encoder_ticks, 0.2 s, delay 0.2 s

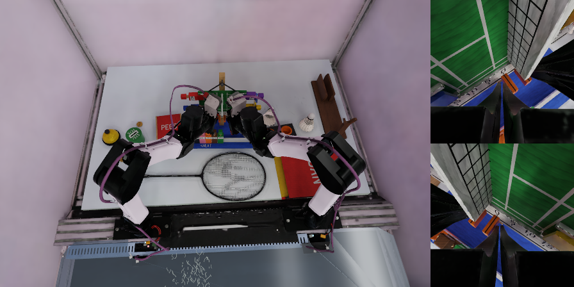R joints 39 98 49 27 7 1, 380 -23 121, 80 48 -35, 52 -85 1, 0. L joints -36 98 49 27 1 1, 383 23 125, 74 -57 -35, -62 -79 -2, 0. Camera -184 38 978, 47 -1 -88, -4 -100 -2
2490,3161,2607,2354,2130,2060,0,1638,3165,2609,2357,2065,2062,0

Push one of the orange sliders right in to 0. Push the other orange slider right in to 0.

2490,3159,2608,2365,2116,2064,0,1639,3166,2603,2373,2069,2051,0
